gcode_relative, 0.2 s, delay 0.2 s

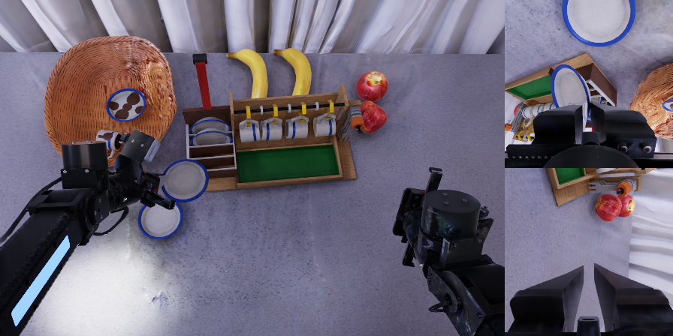R 343 -275 200, 71 -20 -68, 66 -16 74, 11. L 438 164 132, 47 -44 -76, 54 83 -15, 4. Camera 156 18 804, 40 -5 -92, -9 -100 1

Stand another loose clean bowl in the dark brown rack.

T1 G91 G1 X0.0 Y0.0 Z0.0 A0.0 B0.0 C0.0 S10.3
T2 G91 G1 X20.1 Y-22.8 Z8.3 A10.8 B-9.4 C-9.4 S0.0
